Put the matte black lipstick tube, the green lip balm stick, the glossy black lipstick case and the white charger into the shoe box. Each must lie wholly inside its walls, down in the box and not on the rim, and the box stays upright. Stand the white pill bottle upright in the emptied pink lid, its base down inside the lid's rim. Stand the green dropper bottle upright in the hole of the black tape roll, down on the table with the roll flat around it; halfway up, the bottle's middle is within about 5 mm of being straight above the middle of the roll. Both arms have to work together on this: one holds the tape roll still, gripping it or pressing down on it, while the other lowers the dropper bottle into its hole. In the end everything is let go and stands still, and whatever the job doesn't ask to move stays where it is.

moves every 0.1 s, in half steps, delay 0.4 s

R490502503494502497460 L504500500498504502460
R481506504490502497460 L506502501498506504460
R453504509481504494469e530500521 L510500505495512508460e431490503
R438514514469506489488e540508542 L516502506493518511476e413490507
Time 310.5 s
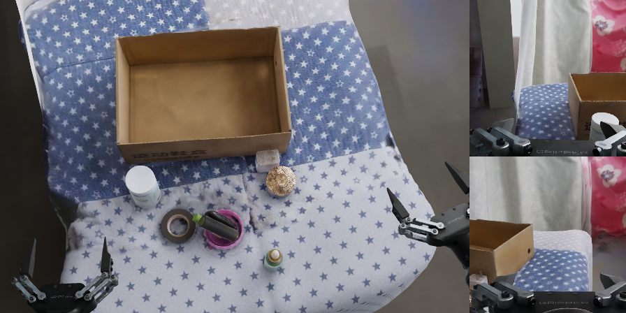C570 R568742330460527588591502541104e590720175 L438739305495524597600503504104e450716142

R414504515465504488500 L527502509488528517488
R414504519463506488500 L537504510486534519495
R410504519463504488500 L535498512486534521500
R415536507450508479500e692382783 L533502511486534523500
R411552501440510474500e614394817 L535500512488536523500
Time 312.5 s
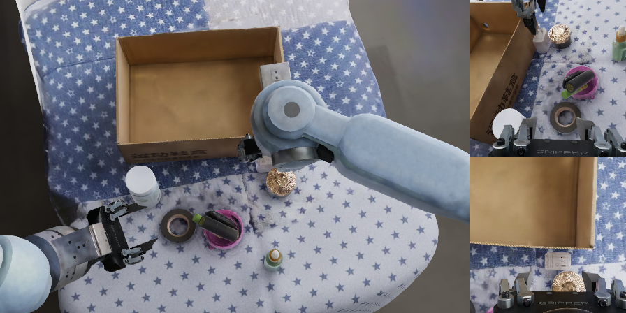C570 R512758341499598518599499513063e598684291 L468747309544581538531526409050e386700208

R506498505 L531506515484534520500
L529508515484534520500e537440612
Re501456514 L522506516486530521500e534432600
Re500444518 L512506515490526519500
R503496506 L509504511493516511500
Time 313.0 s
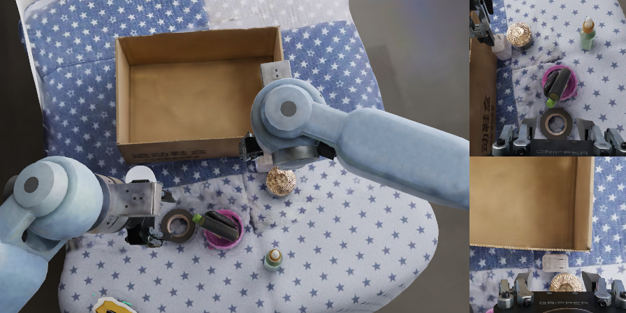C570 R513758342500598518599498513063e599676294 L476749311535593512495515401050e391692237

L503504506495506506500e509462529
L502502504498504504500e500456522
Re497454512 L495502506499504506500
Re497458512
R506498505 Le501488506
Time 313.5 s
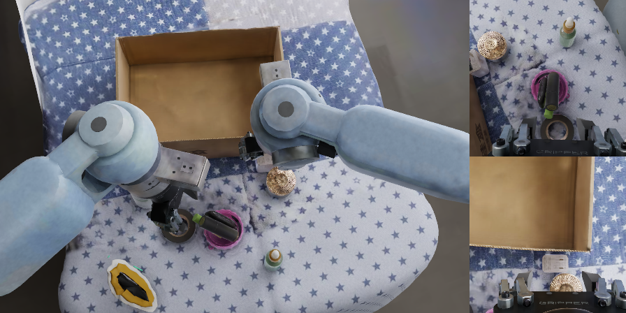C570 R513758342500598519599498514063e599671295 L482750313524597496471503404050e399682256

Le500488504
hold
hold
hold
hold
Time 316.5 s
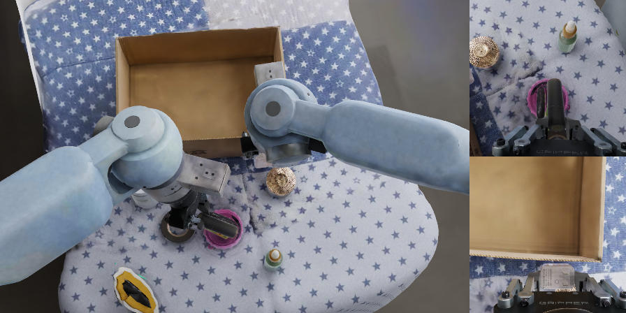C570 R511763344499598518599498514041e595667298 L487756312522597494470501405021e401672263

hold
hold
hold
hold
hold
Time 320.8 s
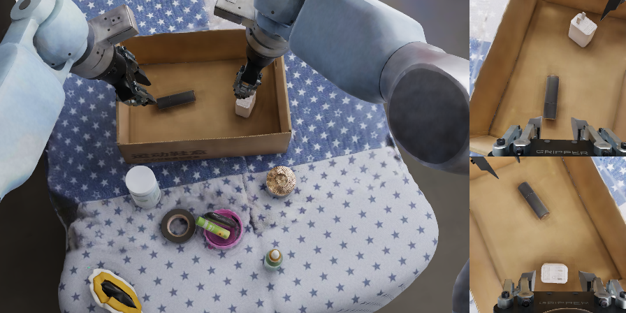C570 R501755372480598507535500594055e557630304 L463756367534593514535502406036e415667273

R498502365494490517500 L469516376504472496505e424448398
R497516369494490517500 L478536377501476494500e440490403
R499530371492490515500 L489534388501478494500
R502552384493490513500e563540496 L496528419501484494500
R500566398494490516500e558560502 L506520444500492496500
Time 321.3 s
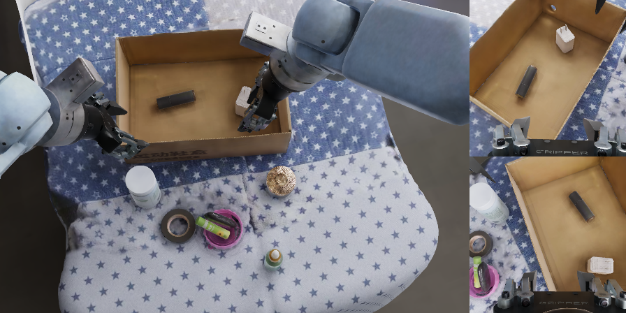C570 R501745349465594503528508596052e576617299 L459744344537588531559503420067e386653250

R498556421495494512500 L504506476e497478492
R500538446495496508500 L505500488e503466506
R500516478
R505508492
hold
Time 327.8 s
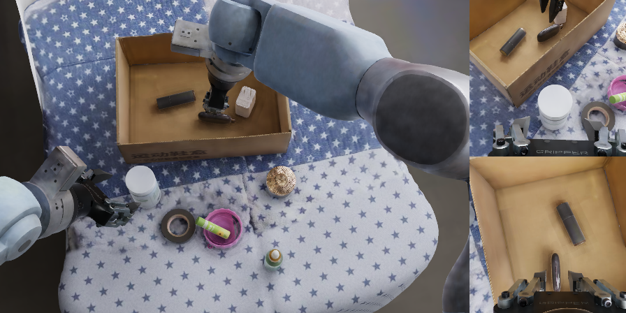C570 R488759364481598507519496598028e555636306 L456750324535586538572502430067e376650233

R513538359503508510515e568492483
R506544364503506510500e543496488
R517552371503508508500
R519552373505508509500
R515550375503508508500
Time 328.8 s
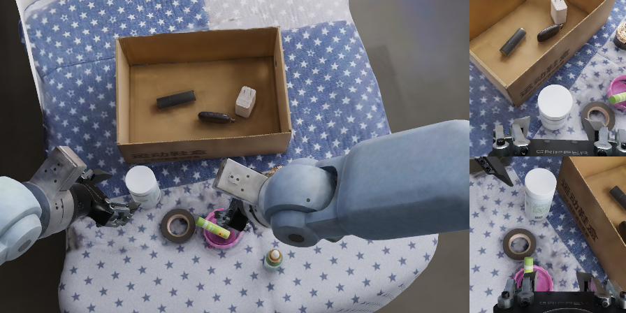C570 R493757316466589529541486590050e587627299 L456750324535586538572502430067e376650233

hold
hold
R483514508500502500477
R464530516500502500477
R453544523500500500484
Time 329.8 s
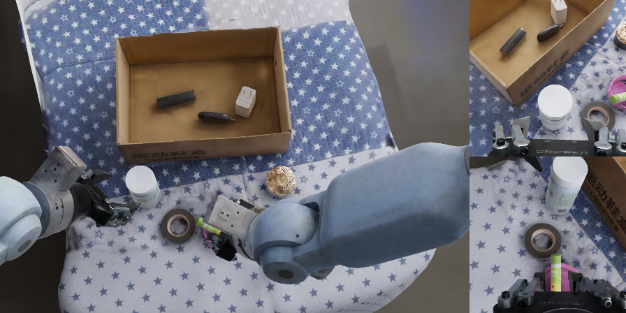C570 R487767312465589528541488590028e581636303 L456750324535586538572502430067e376650233

R496504504500500500480
R498498502500500500487
R498498500500500500494
R498498500500500500494
R498498500500500500494
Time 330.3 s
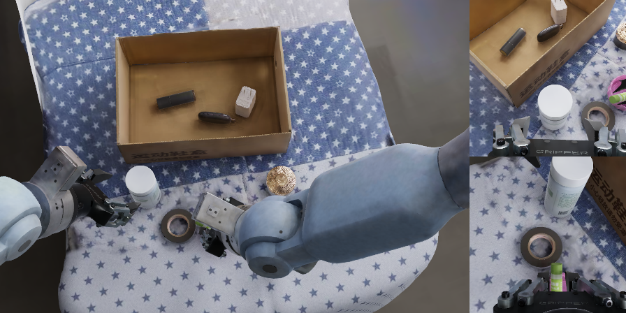C570 R484772315466590528542487590017e577642305 L456750324535586538572502430067e376650233

R496482502
R494466503
R493442505
R498432504
R496440502
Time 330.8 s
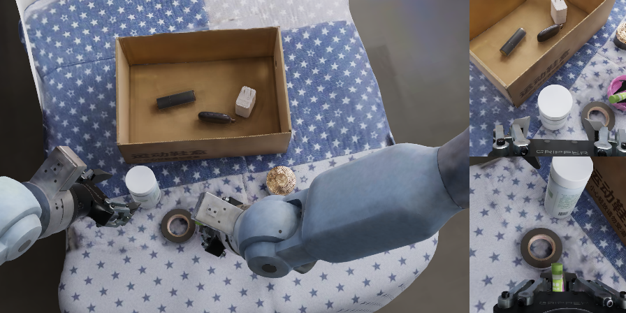C570 R484772314466590528542487590014e577642305 L456750324535586538572502430067e376650233

R498458500e517478492
R500480500
R500492502
hold
hold
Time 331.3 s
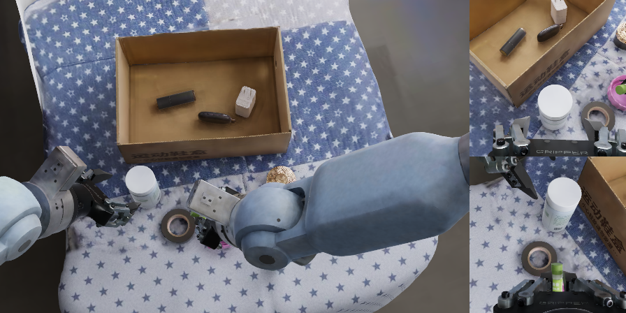C570 R483759315466590528541487590014e580634303 L456750324535586538572502430067e377650233

R496484516 L507522511
R493468533500500502490 L516542520
R483442567499502506490 L518560522
R479428586 L516564524e528508555
R479426606501502506490e493452487 L510552517e525498547
R481434611499500506490e485456490 L501536514
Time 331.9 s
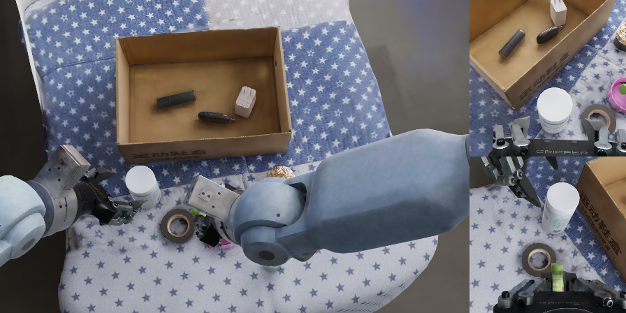C570 R482756316466590528541488590014e581631302 L458752325535586538571502430067e378650235

R495460626502502504490 L497516510500498500470
R500478633502502504490 L496508504498498500470
R511506628500504504490 L494504501498498500479e507480513
R513518628500504504490e458522516 L496504500500500500488e509474515
R523550613498502504490e456538520 L494504499500500502488
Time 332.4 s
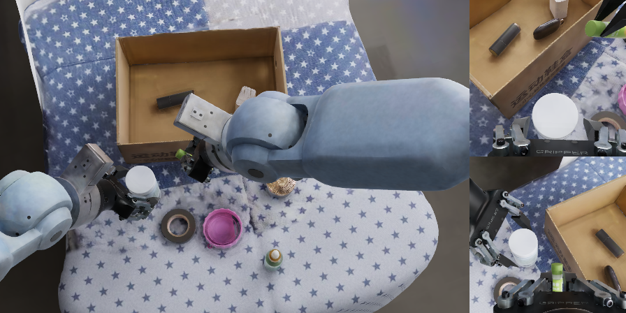C570 R477740338461589525541492591014e581623300 L462764329535586538571502430062e383652245

R527570605 L494504499500500502488
R535592590498504502490 L505478494
R530594581498502504490 L513452491
R529586567 L550446481e507460509
R523576553500502502490 L581454472e518464524
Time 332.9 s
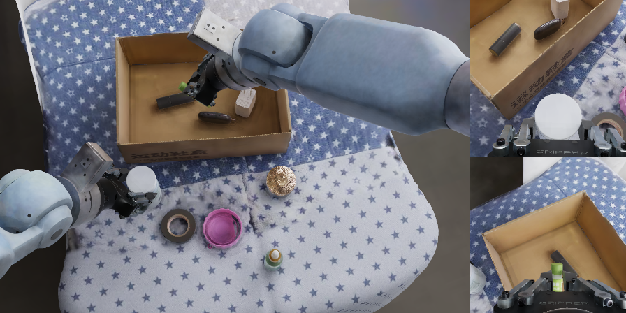C570 R478745366457587524541496591014e573629303 L462764330535586538572501430049e384649247

R513558533e488568503 L597474456
R512552521e494558499 L595484455
R503526508500502500516 L597492456
R502508502500502500516 L597496454e541494550
R498498502500500500513 L578504462e541492546
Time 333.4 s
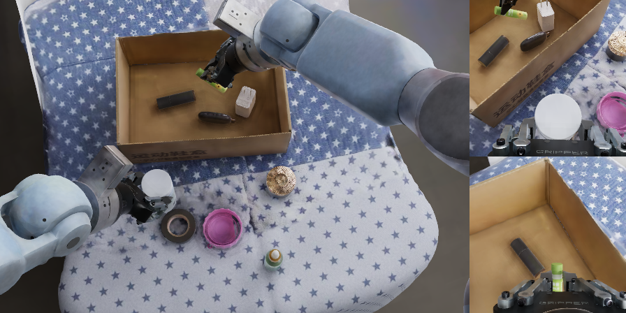C570 R483765382455586522541498591014e565648307 L472756325534586538573502431049e386645249

R500500500 L557510472
L526508487
L511502491
hold
hold
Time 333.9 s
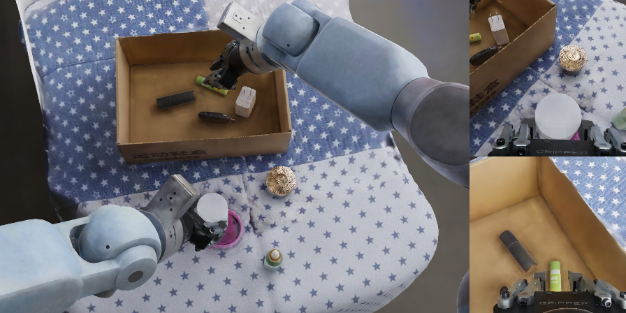C570 R484770383455586522542499591028e564654307 L493756315535586538572502430049e393646258

hold
hold
hold
hold
hold
hold
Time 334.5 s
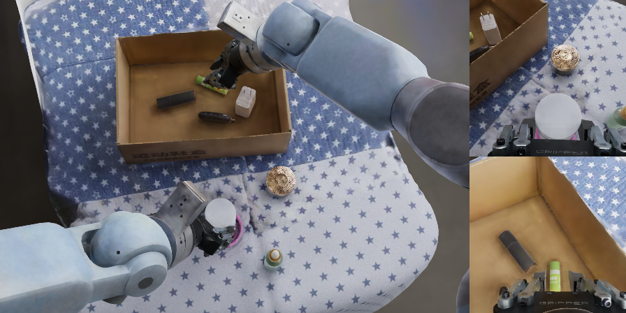C570 R485770384455586522542499591029e564654307 L495756314535586537572501430049e395646260

hold
R500478498 L504502502
R503454494 L506506503
R510422479 L504518502
R514408459 L500530504e513504513
R512408441 L496536502e515504514
R511416433e573434477 L494534501
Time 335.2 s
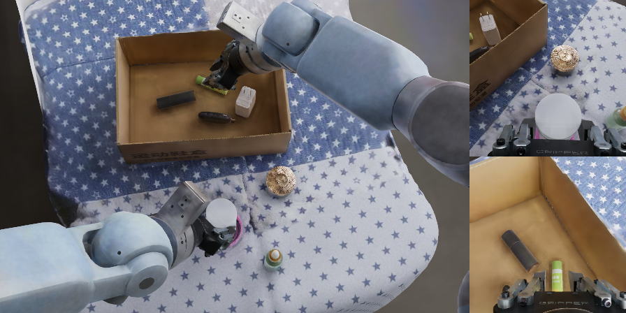C570 R485768383455587522542499591029e566652307 L496756314535586537571501430049e395646261

R508440446e552454481 L496522502
R502460464 L498514500
R500482482 L500506502500500500520
R502492496 L498504502500500500520
Re492484499 L498504502500500500515
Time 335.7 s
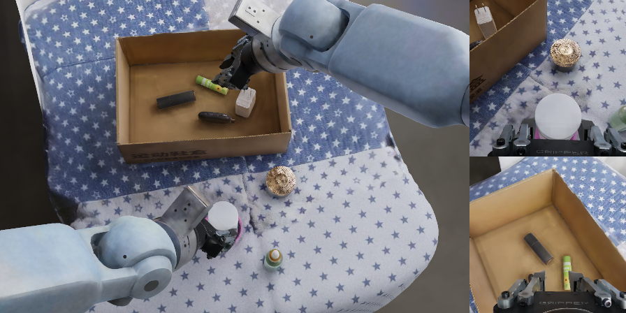C570 R490747372455586523542498591029e580635303 L496763314535586537572501430049e398647263

Re492484499 L498504502
hold
hold
hold
hold
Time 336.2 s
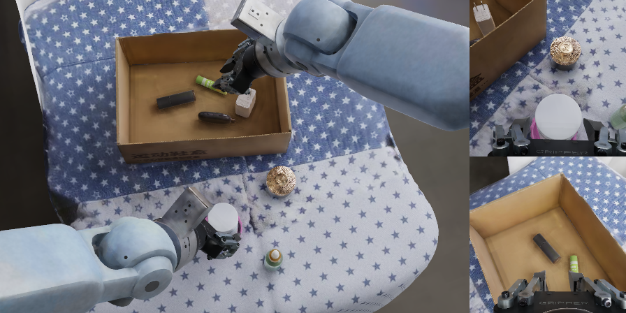C570 R490745369455586522542499591029e583631302 L496764314535586538571501430067e398648264

hold
hold
hold
hold
hold
R504502484500502500510 L487476489
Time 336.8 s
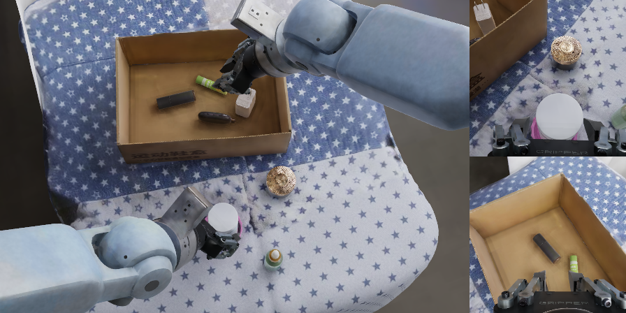C570 R490744369455586522542499591029e583630302 L496764314535586538572501430067e397647262

R511502469500506500510 L476452477
R525504436498510498507 L461450472503514494500
R532506409498514498500 L449462471505528488500
R532506387496514498500 L427500482505534486500
R533508377494514497500e555480470 L430524495508540483500
R535506377496514498500e553484469 L421540510508540483513
R539508379496514498500 L424542520510540483513
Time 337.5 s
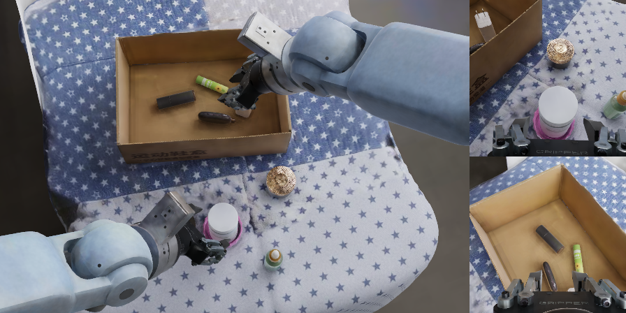C570 R494745362458587526548497587038e589629299 L491756310541584536565500424067e391644256

R537508377496514498500 L427542529510540485509e500542504
R537508379496514498500 L428544531507538487500e510552521
R535510377496514498500 L446532533507526489500
R537510379496514498500 L461522528507516495500
R537512379494514497500e544538478 L482510514502508498500
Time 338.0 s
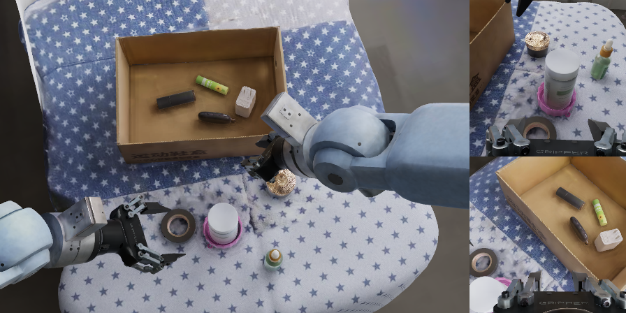C570 R504747334464588530562498579038e603626292 L475762308567572519529499404079e383645245

R538514385494516497500e542548482 L493502509
R524514408496510500500 L502498504
R515512433496506500500 L502498502
R509508469 L504498502
R503502488 L502498502
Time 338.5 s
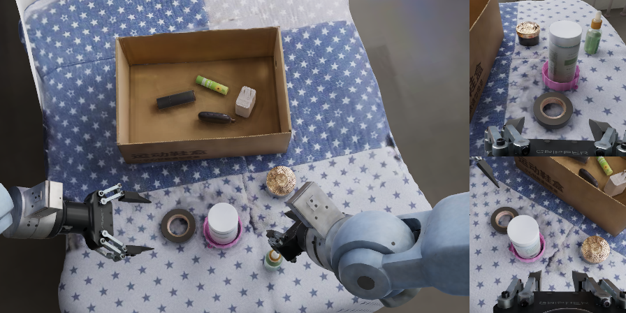C570 R515749307472590534573497568038e613630286 L465768312574567508510501401080e385653249

hold
hold
hold
hold
hold
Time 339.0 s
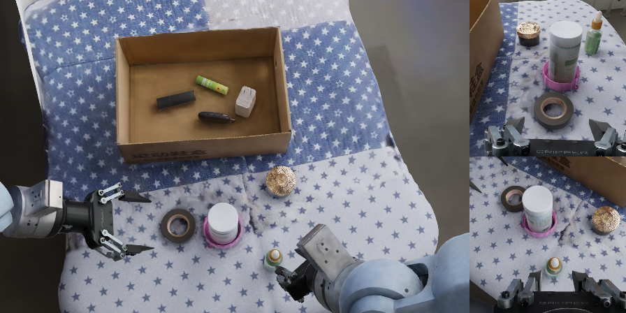C570 R518751296474591533576498565038e615634286 L465767313574566508510501401080e386653250

hold
R493520505 L516514504
R487540509 L531528507
R484550514 L542536504
R484552516 L538538504
R488542517e484534516 L530530501
R493530511e491530509 L522522500
R495516508502500500471 L510512503500500500469
R496506504502500500471 L502504500500500500469e498510496
R498502500500500500480 L498502502500500500478e495506493
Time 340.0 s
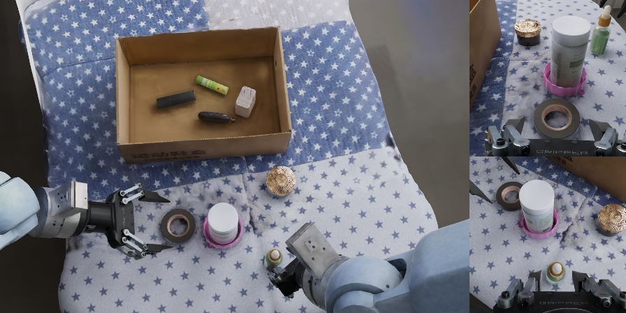C570 R515761298474591533576498565038e609639291 L474774314575566509510501401080e389657254

R500500500500500500491 L498500500500500500489
R500500500500500500491 L498500498500500500489
R500502500500500500491 L500500500500500500489
R500486500 L500502498
R500474500
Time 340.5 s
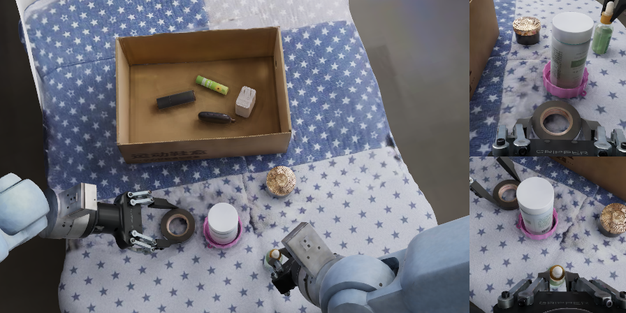C570 R514763299474590534576498565019e608642292 L476776315575566509510501401061e391660255

R498468502
R498476502
R498480502
R500482502
R500482500
R498482500
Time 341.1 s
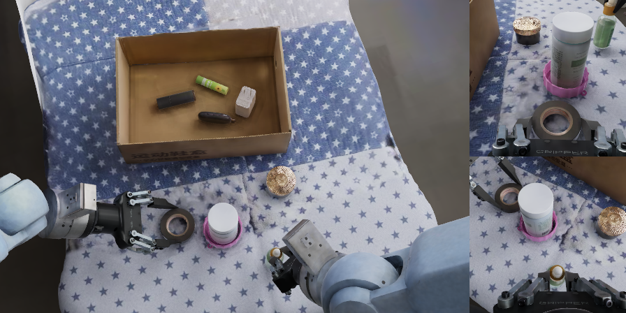C570 R514759299474591533576498565019e610640291 L476776315575566509511501401061e390660255

R498484500
R500486502e513500491
R500492502e511502491
hold
hold
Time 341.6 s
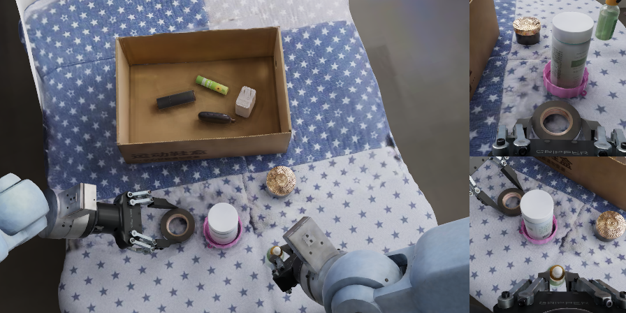C570 R514755299474591533576498565019e611638290 L476776315575566509511501401061e390660255

hold
R480494496500494500490
R460486494500490500490
R434478493500484502490
R422472494502480502490
R415472501502480500490
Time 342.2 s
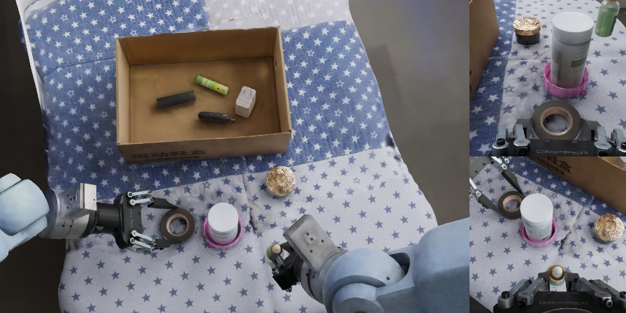C570 R513754299474591533576498565019e611638290 L476776315575566509511501401061e390660255

R413476505500478500490e443504530
R415486527502478502490e451512525
R421500542502478502490
R433514561502480500490
R442522572502482500490
